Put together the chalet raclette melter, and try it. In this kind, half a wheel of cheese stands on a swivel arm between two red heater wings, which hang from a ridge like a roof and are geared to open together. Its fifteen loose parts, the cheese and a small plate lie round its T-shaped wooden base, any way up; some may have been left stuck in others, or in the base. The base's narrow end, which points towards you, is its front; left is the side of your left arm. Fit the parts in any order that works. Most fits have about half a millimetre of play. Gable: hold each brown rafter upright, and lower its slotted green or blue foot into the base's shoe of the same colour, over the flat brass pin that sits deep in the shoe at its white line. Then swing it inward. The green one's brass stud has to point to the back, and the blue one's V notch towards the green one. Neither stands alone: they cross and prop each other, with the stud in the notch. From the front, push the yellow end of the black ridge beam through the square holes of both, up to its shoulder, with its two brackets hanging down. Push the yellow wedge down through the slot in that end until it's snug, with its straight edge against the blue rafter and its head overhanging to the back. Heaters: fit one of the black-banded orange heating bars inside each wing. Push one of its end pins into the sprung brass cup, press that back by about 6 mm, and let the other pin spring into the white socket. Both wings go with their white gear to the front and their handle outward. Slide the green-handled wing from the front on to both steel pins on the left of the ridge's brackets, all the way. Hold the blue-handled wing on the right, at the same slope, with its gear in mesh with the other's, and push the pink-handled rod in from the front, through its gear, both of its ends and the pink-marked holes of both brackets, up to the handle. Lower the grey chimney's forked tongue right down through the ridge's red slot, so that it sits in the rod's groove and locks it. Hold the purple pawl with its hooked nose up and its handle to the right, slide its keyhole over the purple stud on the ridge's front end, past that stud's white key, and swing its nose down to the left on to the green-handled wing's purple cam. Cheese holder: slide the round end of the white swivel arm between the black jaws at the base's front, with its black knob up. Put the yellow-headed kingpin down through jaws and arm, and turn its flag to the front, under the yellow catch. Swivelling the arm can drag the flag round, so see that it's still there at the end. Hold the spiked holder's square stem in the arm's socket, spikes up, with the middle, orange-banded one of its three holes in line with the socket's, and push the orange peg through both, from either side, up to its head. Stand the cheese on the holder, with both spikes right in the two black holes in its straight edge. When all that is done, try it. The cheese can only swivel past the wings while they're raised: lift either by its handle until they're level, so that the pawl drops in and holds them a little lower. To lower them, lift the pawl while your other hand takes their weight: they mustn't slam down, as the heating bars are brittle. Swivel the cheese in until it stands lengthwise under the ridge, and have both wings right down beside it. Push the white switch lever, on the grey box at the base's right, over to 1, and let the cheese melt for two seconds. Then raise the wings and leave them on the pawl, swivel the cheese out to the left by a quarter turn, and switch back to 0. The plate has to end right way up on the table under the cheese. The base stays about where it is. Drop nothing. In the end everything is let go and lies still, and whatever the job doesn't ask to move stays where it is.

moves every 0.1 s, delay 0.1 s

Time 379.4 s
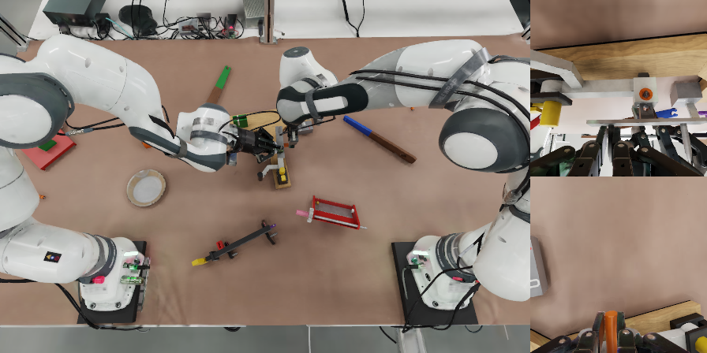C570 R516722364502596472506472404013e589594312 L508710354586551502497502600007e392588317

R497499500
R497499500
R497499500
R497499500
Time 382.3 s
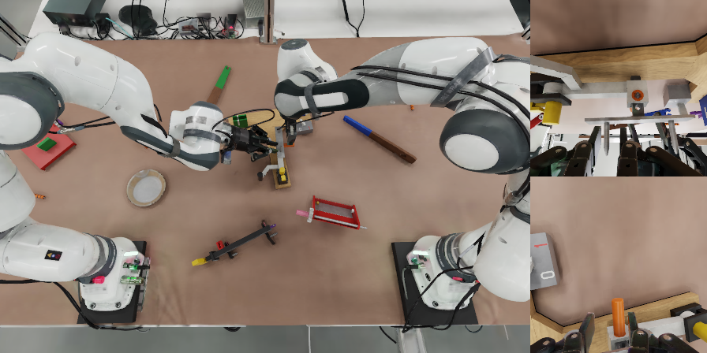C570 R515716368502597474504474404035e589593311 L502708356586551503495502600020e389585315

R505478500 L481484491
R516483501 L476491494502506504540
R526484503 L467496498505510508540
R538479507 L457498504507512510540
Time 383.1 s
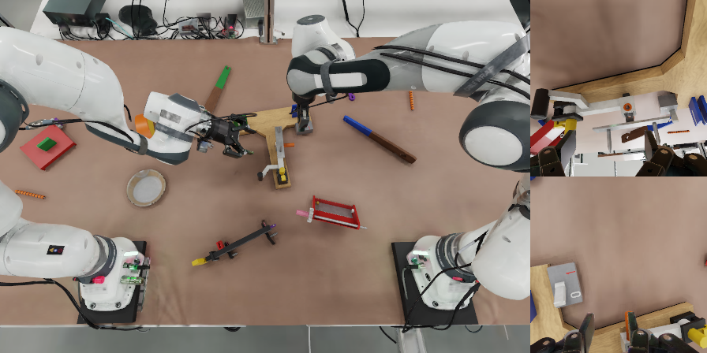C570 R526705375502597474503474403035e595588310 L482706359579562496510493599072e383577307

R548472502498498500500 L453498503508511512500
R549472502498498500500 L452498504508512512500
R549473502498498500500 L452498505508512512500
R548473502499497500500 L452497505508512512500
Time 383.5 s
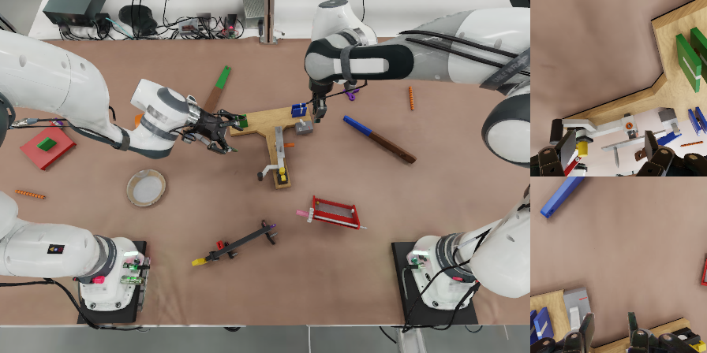C570 R538698379502596474503474404035e601583308 L470708362570571494523486596072e381574303

R548473503499497500500 L452497505507512512500
R548473503499497500500 L452497504507512512500
R548473503 L453497504507512511500
R548474503 L453498504507512511500
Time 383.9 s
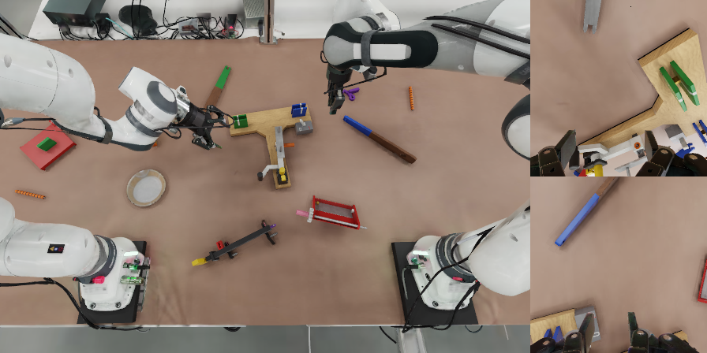C570 R551692383502596473503473404035e606580306 L456709365560580493536481591072e379572299

R549474503 L452498504507512512500
R548474503499497499500 L453498504507512512500
R549474504499497499500 L453498504507512512500
R548474504 L452497504508512512500
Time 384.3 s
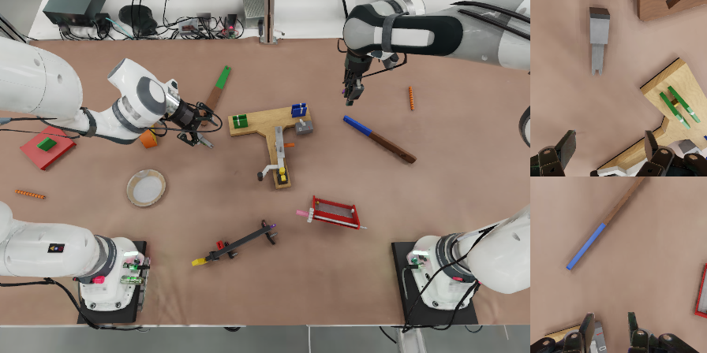C570 R563686388502596473503473404035e611577304 L443710368549587494549478584072e377571297

R547474504 L452498505508512512500
R547473505 L452498506508512513500
R547473505 L451498507509512513500
R546473506 L452499508509512513500
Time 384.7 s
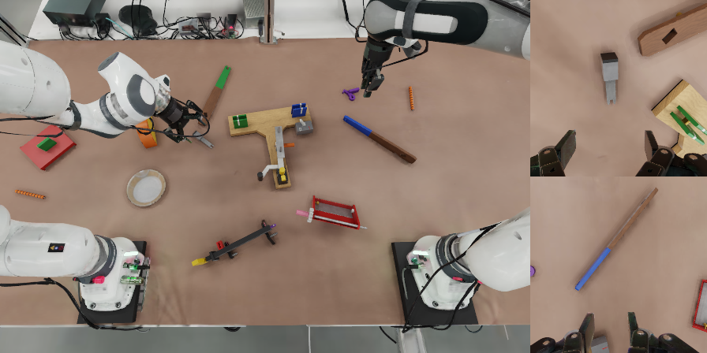C570 R576680391502596473503473404035e615575303 L431710371538592495561479576072e376570294

R546472507 L451499508510512513500
R546472508 L451499509510513513500
R545473508 L452499509510513512500
R532479504 L450499510510514513500
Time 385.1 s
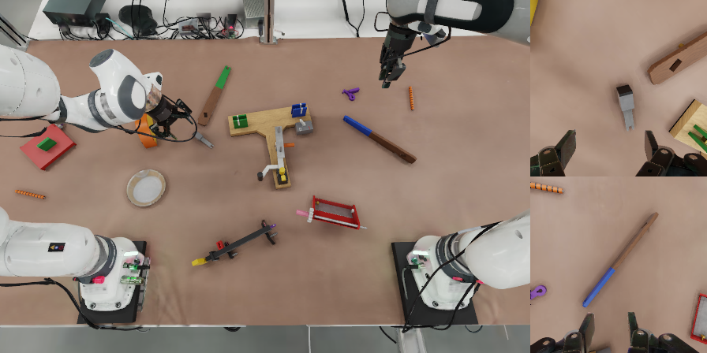C570 R589674395502596473503473404035e618574302 L418711374526596499571481567072e375569292

R519485499 L448499510511514513500
R508490496499497499500 L452498509510513513500
R504493494499497499500 L452498509510514513500
R504493494499497499500 L451498510510514513500
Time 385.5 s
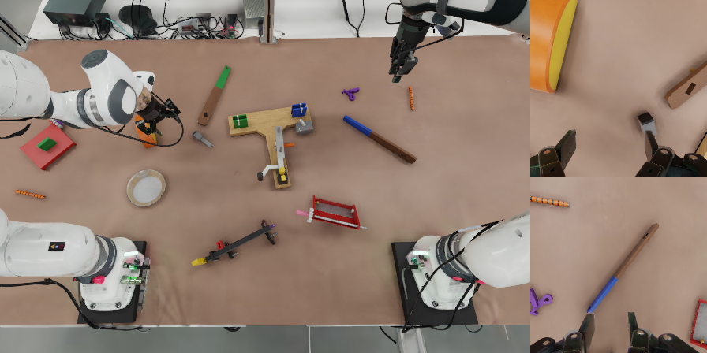C570 R595671397502596473502473404035e620574302 L404713378515599505581485557072e373568292

R504493494499497499500 L456498509509513512500
R504493494499497499500 L456498509509512511500
R504493494499497499500 L458497508509512511500
R504493494499497499500 L462497508509511510500
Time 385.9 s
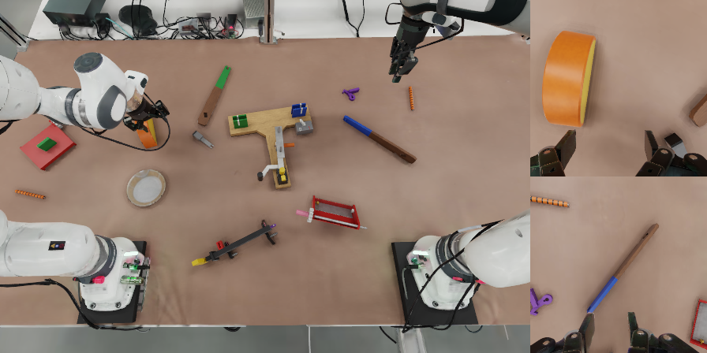C570 R595671397502596473503473404035e620574302 L391713381504599512589491545072e371568292

R503494495 L473496505507507507500
R501495496 L478496503506506506500
R500497497 L481496503505506506500
R500499498 L481496503505505505500
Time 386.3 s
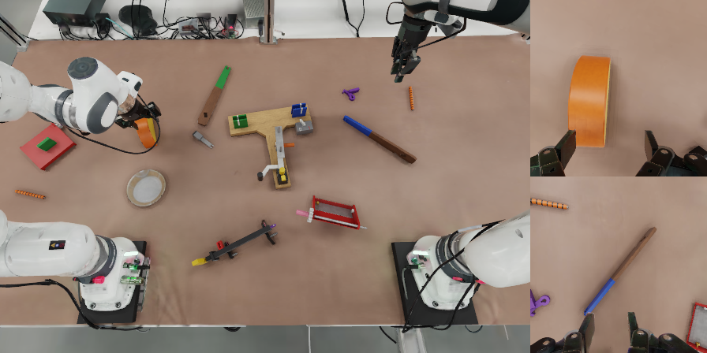C570 R596669396503596472504472404035e620574302 L383714383498598518593495537072e369568292

L483496503505505505500
L485496503504504504500
L487496502504504504500
L488497502504504503500
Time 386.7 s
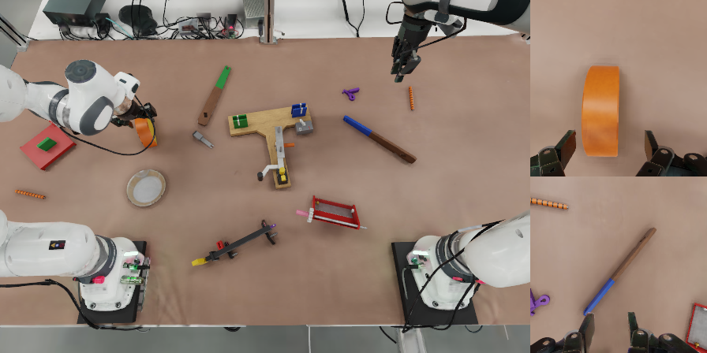C570 R596669396503596472505472404035e620573301 L378714384494598521594498533072e368568292

L488497502504504503500
L489497502503503502500
L492497501502502502500
L495497501502502501500
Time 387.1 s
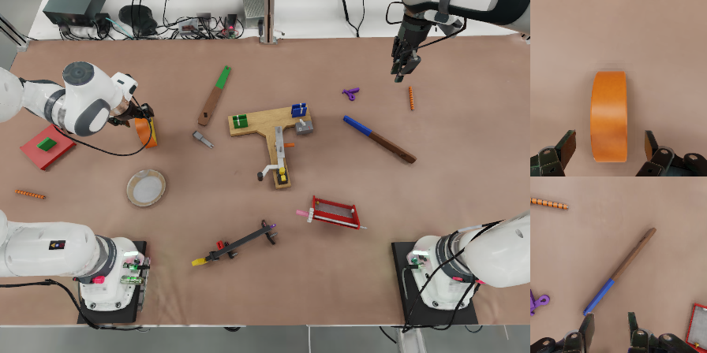C570 R596669396503596472505472404035e620573301 L375714385493597523595500531072e368568292

L497497501
L498497501
L498498501
L497498501
L497498501
L497498501
L497498501
L497498501
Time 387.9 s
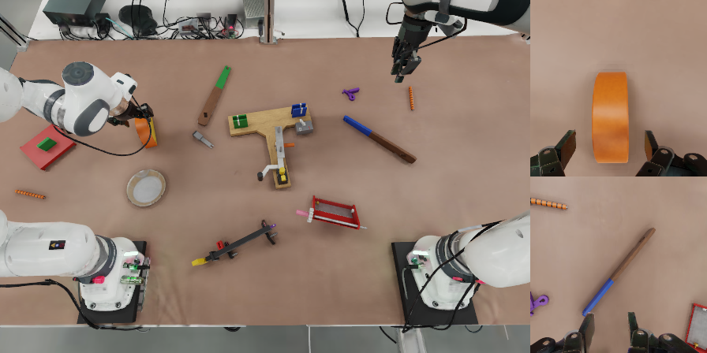C570 R596669395503596472505472404035e620573301 L375714385492597523595500531072e368568292

L498498500
L498498499
L499498499
L500498499
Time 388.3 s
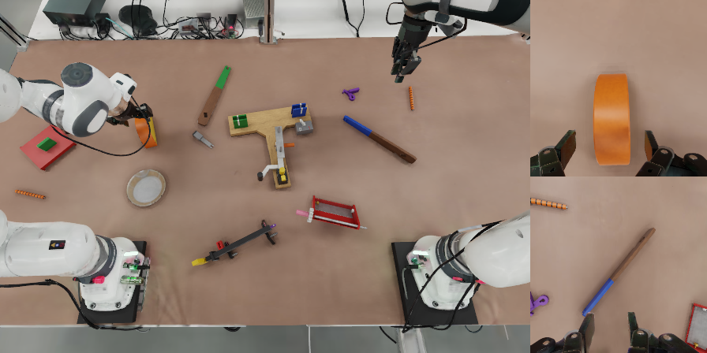C570 R596669395503596472505472404035e620573301 L374714385492597524596500529072e367568292

L500498499
L500498499
L500498499
L500498500
L500498500
L499498500
L499498500
L499498499
L499498499
L500498499
L500498500
L498510503
L497521505
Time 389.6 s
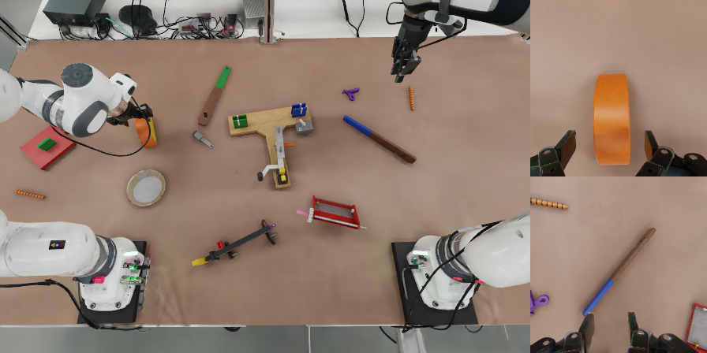C570 R596669396503596472505472404035e620573301 L374714385492597524596500529072e367568292

L498522505
L500530507
L502532510
L503532512
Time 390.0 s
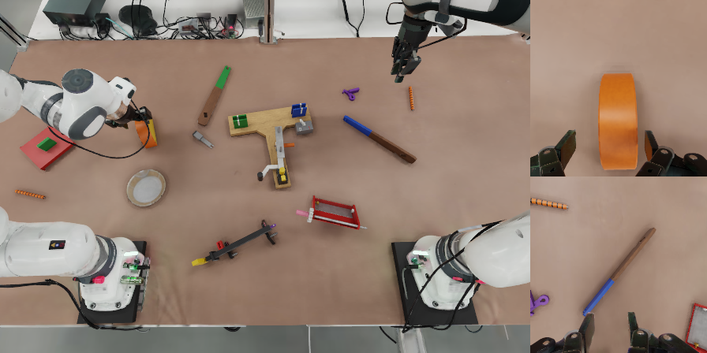C570 R596669396503596472505472404035e620573301 L372717385492596526595500530072e367570295

L504528514
L504525515
L504522514
L503520514
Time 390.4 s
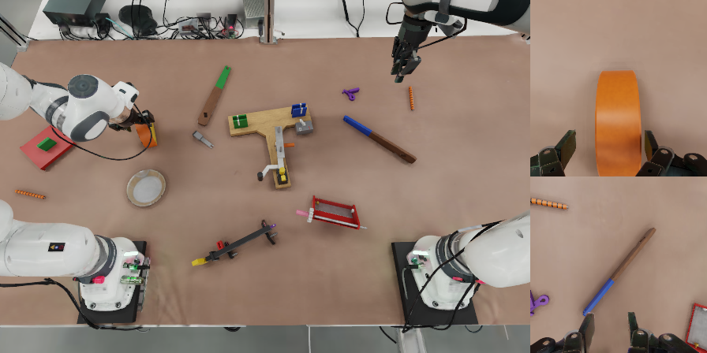C570 R596669396503596472505472404035e620573301 L372723385493597525595500530072e367572301

L503518512
L503517512
L503517512
L503518512
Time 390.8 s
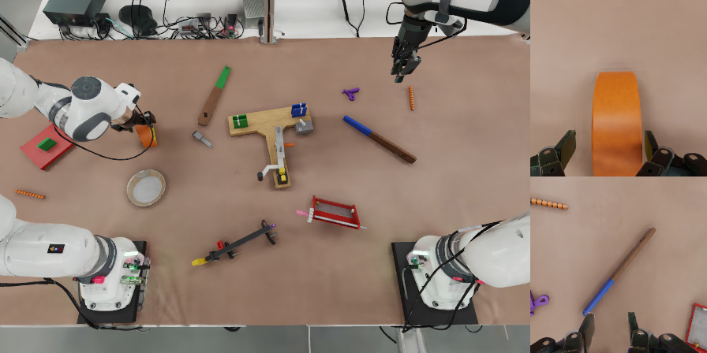C570 R596669396503596472505472404035e620573301 L372726386493597525595499530072e367574305

L503516511
L503514510
L503511509
L502509509
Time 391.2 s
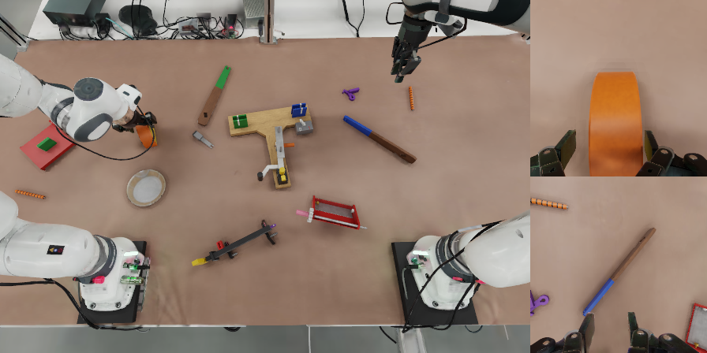C570 R596669396503596472505472404035e620573301 L372728387493597525595499530072e368575307

L502508508
L502507507
L501506506
L502505505
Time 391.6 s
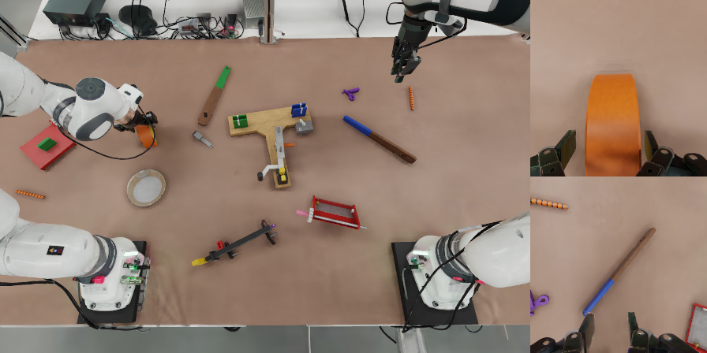C570 R596669396503596472505472404035e620573301 L372729388493597525596500530072e368576308

L502505505
L502505505
L502505504
L502505504
L501505504
L501505504
L501504503
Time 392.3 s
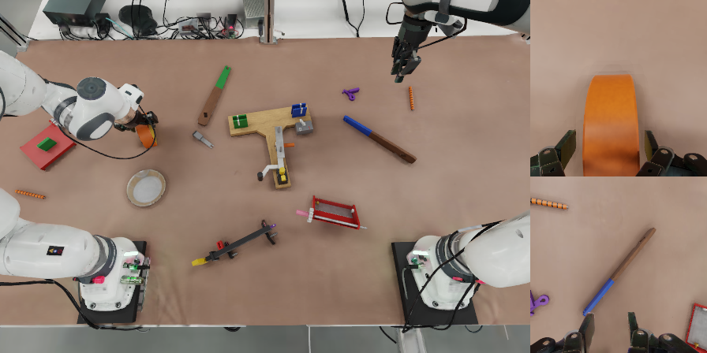C570 R596669396503596472505472404035e620573301 L373729388492597525596500529072e368576309

L501504503
L501504503
L501504503
L501504503
L501504503
L501503503
L501502502
hold
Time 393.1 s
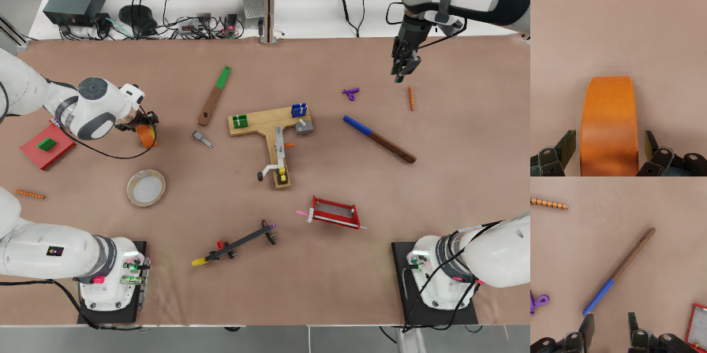C570 R596669396503596472505472404035e620573301 L373730389492597525596500529072e369577309

hold
hold
L500500500500499500460
L500500500500499500460
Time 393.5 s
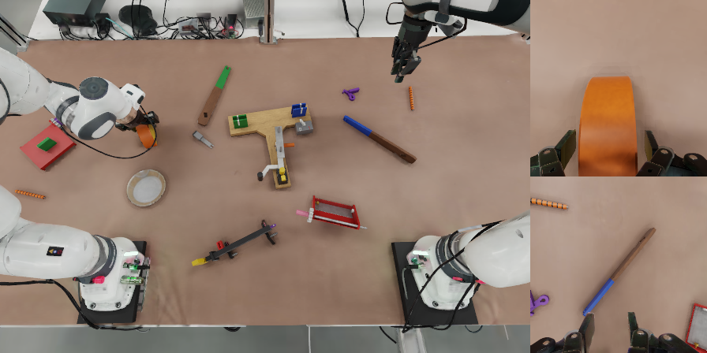C570 R596669396503596472505472404035e620573301 L373730389492597525596500529072e369577310

L500500500500500500460
L500500500500500500460
L499500499500500500460
L499500499500500500460
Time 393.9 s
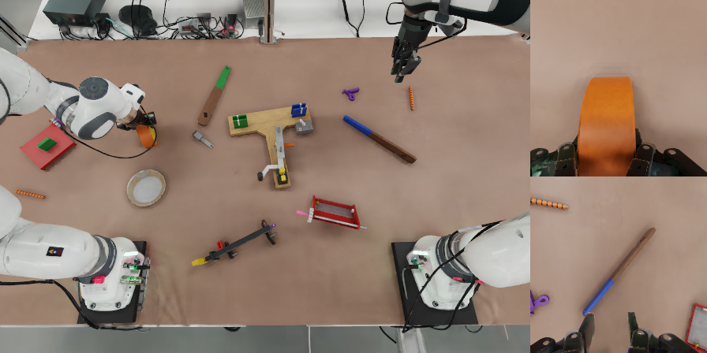C570 R596669396503596472505472404035e620573301 L373730389492597525595500530047e369577310

L499500499500500500460
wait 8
L500487499
L500474499
L508458497
L515443495500501500490
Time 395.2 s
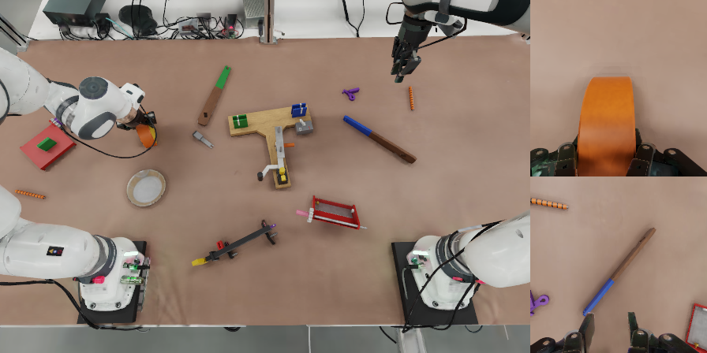C570 R596669396503596472505472404035e620573301 L373729390493597525595499530047e369577309

L526445490500502501490
L535453484500503502490
L541464480499503502490
L532476482
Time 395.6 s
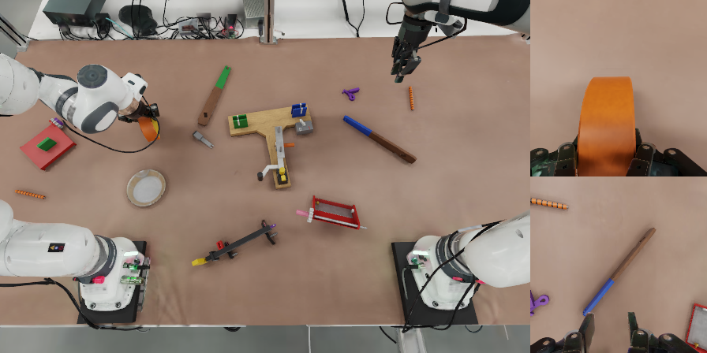C570 R596669396503596472505472404035e620573301 L382718390494596526596499527047e369572300

L534480483
L536481485498500501490
L541479485
L533479487
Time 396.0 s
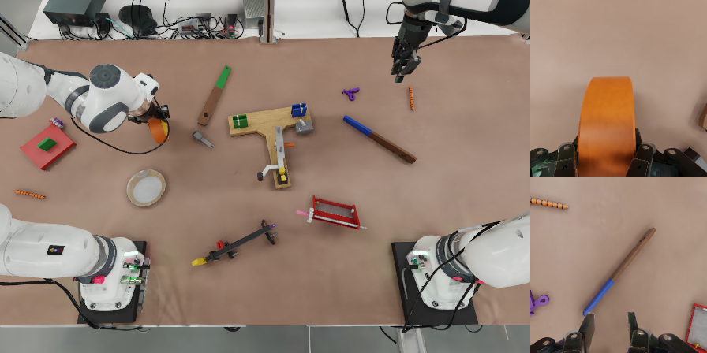C570 R596669396503596472505472404035e620573301 L393716387494597525597499524047e371570297

L535477489500500501490
L536475490
L541474490500500501490
L532477492
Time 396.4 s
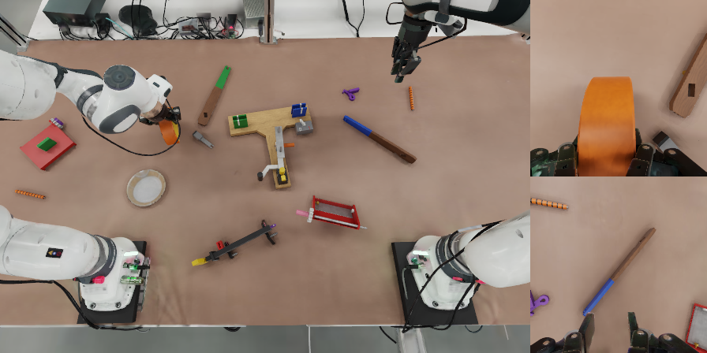C570 R596669396503596472505472404035e620573301 L404714384495597525597499522047e374569294

L535476492499500502490
L536476492
L542475491500500501490
L534477492
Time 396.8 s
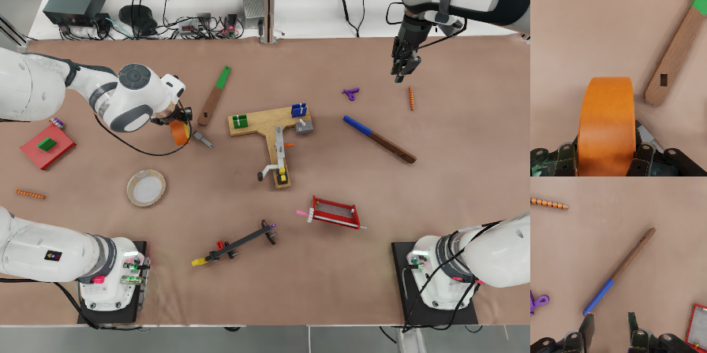C570 R596669396503596472505472404035e620573301 L415711382496597525598499520047e376569293

L535477491500500501490
L536477490
L542476490499500502490
L534478491
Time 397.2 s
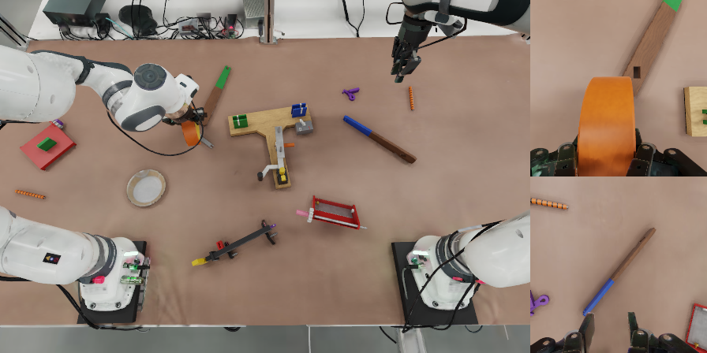C570 R596669396503596472505472404035e620573301 L426709380496597526598499518047e379569292

L537478491499500501490
L539479491499500501490
L543479490499500501490
L536482492
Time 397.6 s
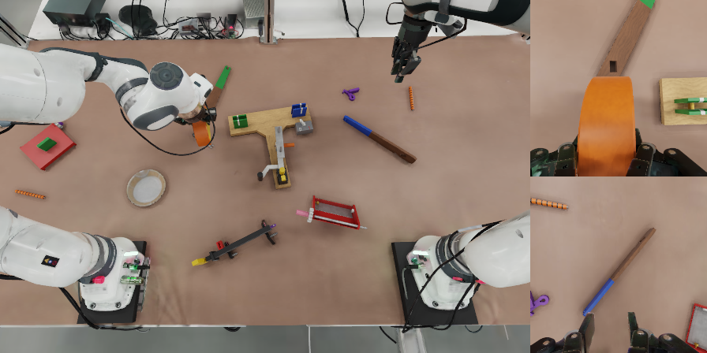C570 R596669396503596472505472404035e620573301 L437705378496596526599499516047e381569291

L539483491498500501490
L541484492498500500490
L547485491497501500490
L539488492
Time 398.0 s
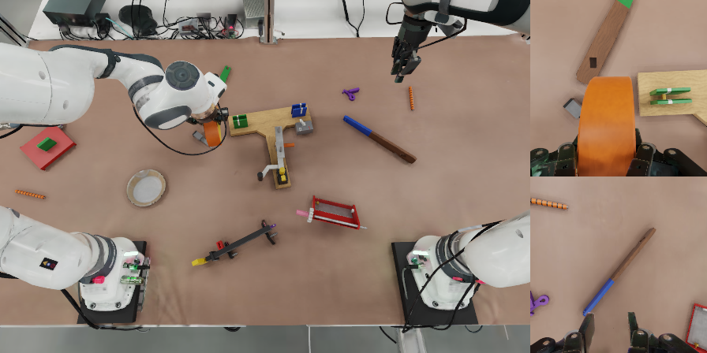C570 R596669396503596472505472404035e620573301 L447701376497596527599499514047e383569290

L542488492
L544487492497500501490
L549485491
L541487492498500501490
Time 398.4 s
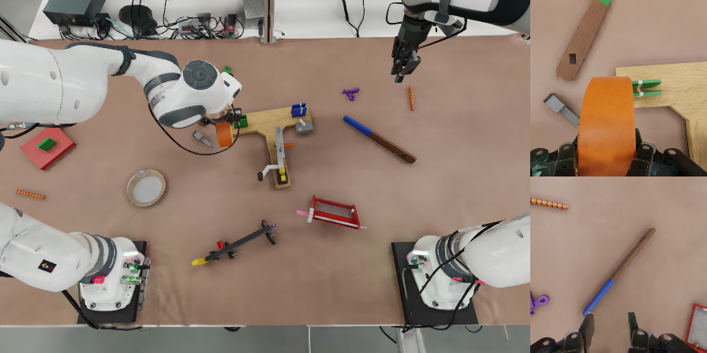C570 R596669396503596472505472404035e620573301 L458699374497596527599499512047e386570292

L543486491498501500490
L544486491
L547484491498501501490
L539486492
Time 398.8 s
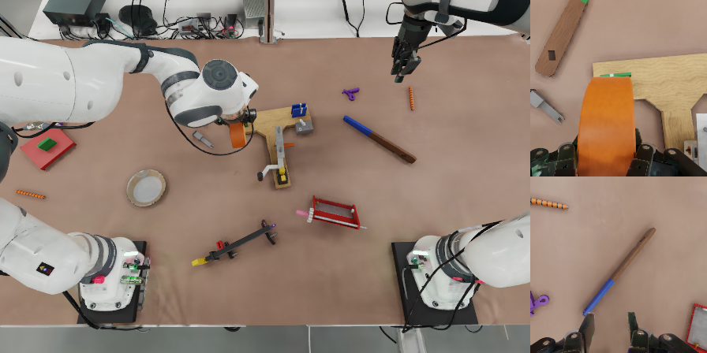C570 R596669396503596472505472404035e620573301 L470697372498596527599499510047e390572293

L542485492
L544485492498501501490
L548484491
L539486493
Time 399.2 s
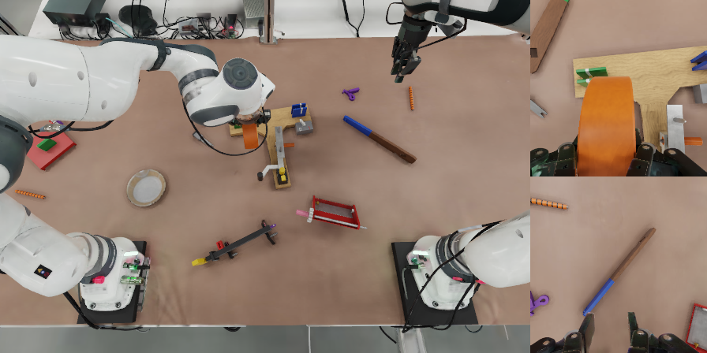C570 R596669396503596472505472404035e620573301 L481694369499596526600499508047e394574295

L541485493498501501490
L542485493
L543484493499501501490
L535485494
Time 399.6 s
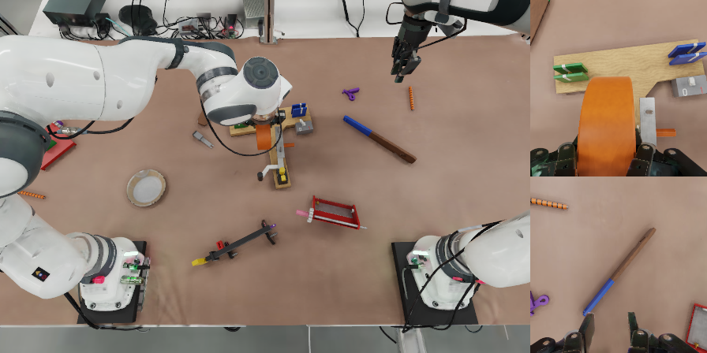C570 R596669396503596472505472404035e620573301 L492692367499597526600499507047e398577298

L532490494499501501490
L527493496
L525495496
L521495497
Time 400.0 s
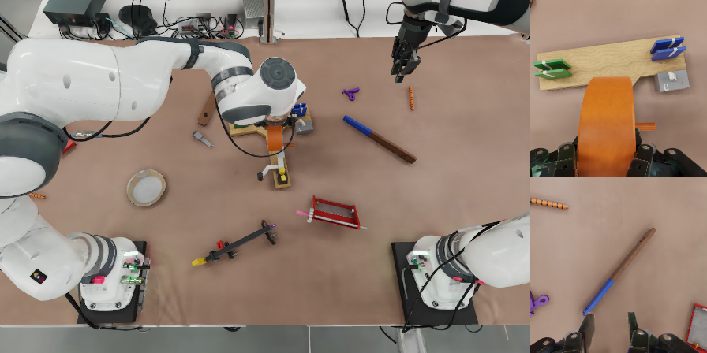C570 R596669396503596472505472404035e620573301 L500692366500597525600499505047e402580299

L516497498
L510498499
L507498499
L505498499
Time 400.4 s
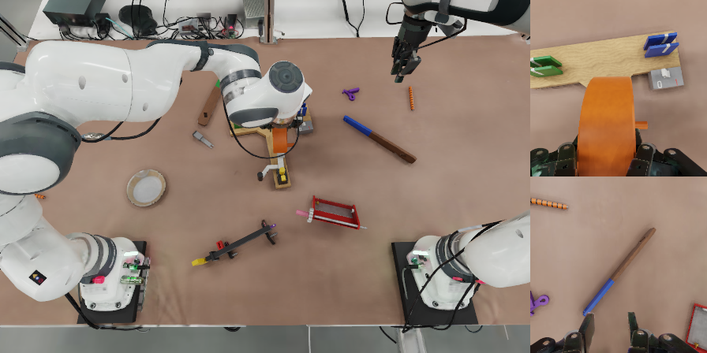C570 R596669396503596472505472404035e620573301 L504695365500597525600499505047e405583301

L505498499
L506498499
L506496500
L507494500
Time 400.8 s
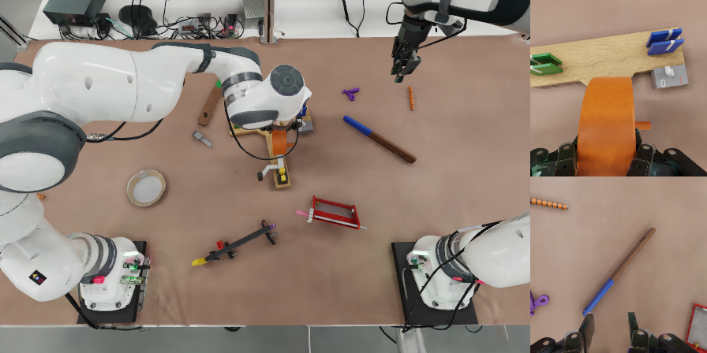C570 R596669396503596472505472404035e620573301 L503697365499597524600500505047e406583302

L507491500
L508490501
L508489501
L508489501
L507489501
L507489501
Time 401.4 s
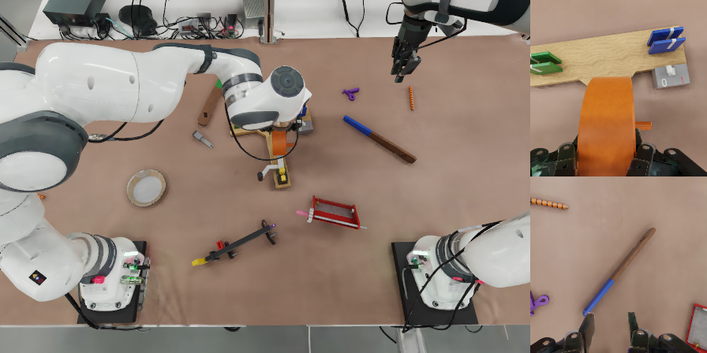C570 R596669396503596472505472404035e620573301 L504698365498597524600500505047e406584302

L506491500
L504493499
L503494499
L503494499
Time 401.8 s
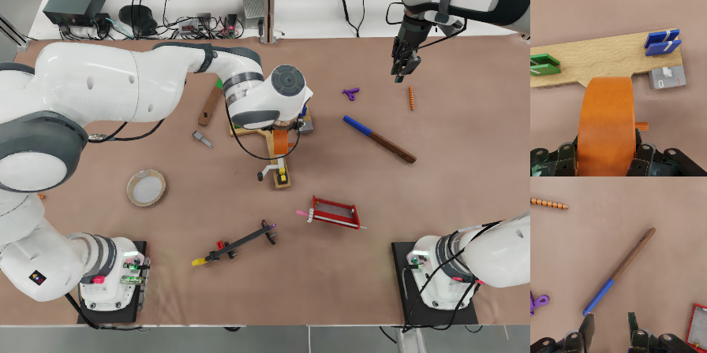C570 R596669396503596472505472404035e620573301 L504697365499597525600500505047e406584302

L503494499
L503494499
L503494499
L501495499
L500497498
L499499499
